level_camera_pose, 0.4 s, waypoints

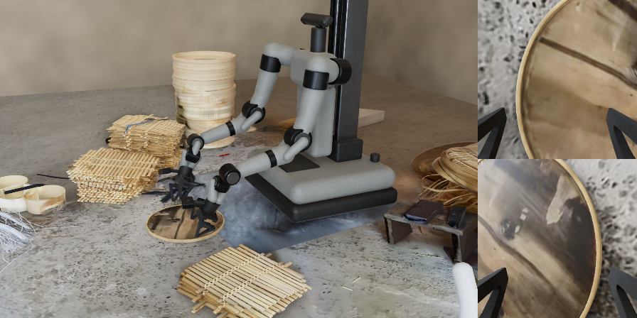R -253 854 1861, -23 79 -56, -47 42 78, 89. L -160 857 1625, -54 83 13, -26 -31 91, 89. Base. Camera 908, 0 34 94, 100 0 0
R437713715477579444453542578089 L460714656446583513474469591089 B500500500

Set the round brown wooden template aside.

R436714715477580444453541578089 L460715656446583513474469591089
